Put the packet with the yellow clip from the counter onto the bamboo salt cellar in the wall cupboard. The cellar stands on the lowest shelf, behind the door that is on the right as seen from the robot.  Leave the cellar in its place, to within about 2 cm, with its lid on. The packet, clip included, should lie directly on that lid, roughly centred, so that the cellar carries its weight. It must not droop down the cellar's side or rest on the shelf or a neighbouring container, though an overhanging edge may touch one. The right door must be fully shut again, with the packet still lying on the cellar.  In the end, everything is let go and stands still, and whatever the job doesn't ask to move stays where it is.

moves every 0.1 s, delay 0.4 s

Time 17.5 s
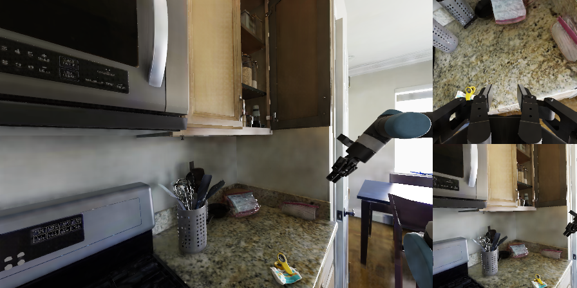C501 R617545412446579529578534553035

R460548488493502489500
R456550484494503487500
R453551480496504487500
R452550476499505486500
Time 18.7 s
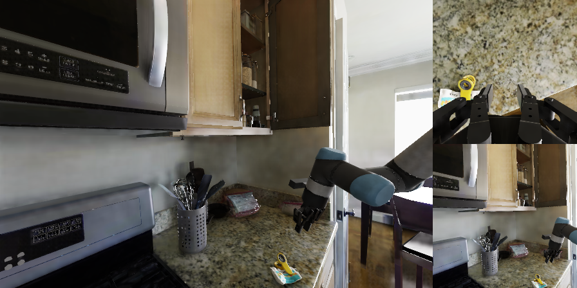C501 R576587394483595528592506538035

R484507465509506502500
R488505471507505503500
R492503478505503503500
R496502486503502502500
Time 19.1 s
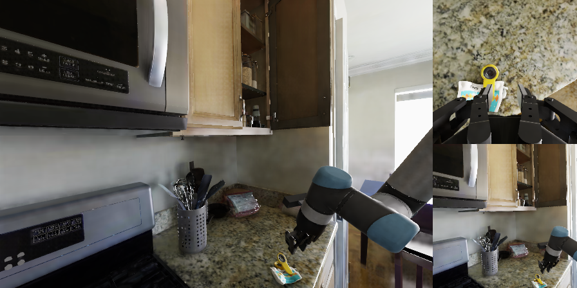C501 R564594379489590542596499528035

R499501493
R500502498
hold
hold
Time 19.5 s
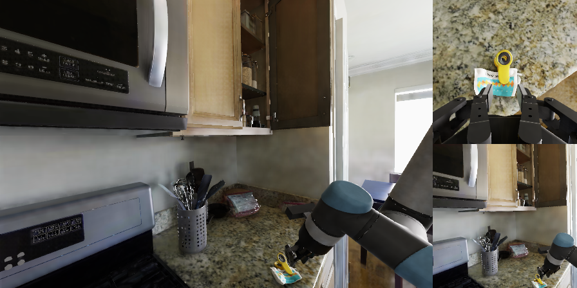C501 R559595369488585551597500523035

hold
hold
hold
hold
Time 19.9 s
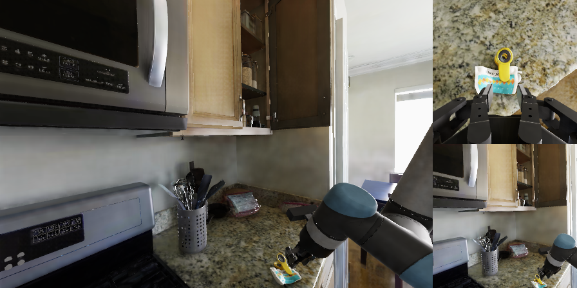C501 R559595368488585551597500522035

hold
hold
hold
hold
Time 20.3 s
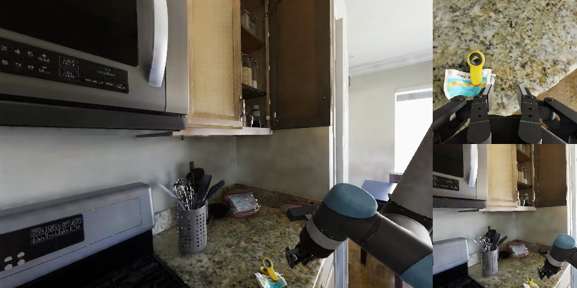C501 R559596368488585551597500522035

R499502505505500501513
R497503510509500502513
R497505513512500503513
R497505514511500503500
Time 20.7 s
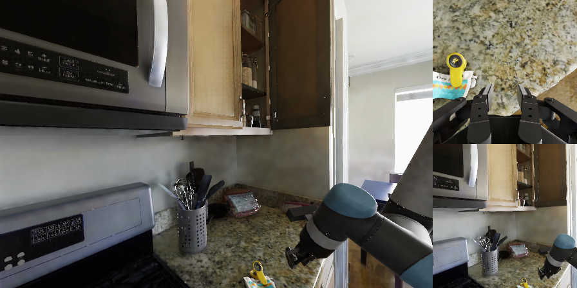C501 R559596368489585551597500522035

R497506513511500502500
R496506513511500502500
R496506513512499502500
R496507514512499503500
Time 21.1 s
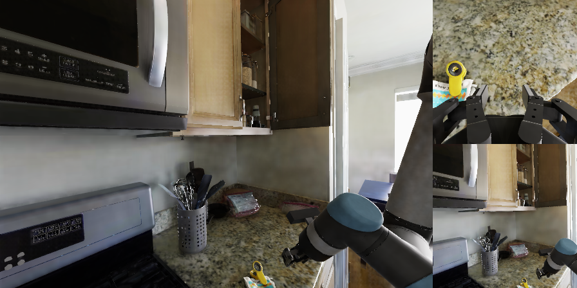C501 R558597372486579560598500522048

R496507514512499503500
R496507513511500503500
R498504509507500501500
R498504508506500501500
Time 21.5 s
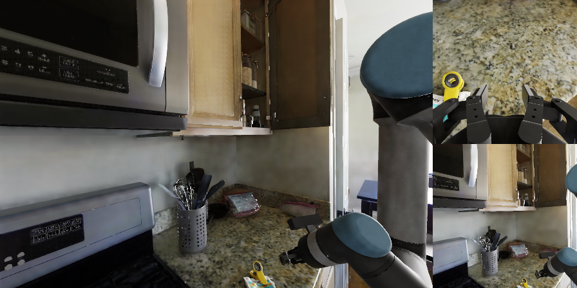C501 R557599376484570569598500522048

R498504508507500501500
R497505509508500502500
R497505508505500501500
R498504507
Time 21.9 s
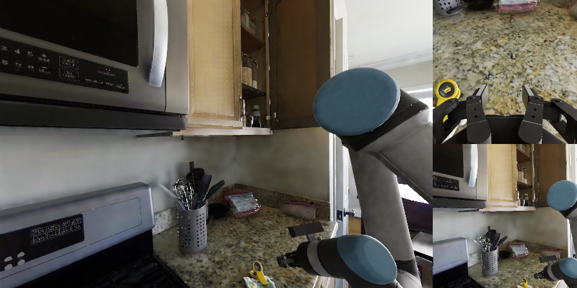C501 R556601380482559578597500523048

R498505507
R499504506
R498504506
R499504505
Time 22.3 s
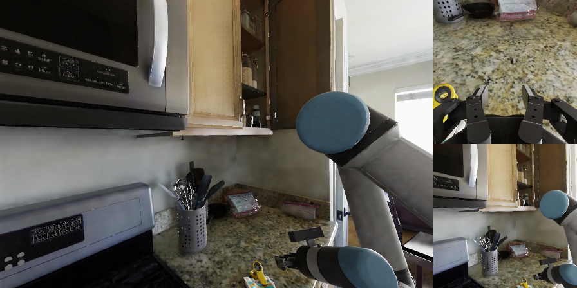C501 R555603383481553583597500523048

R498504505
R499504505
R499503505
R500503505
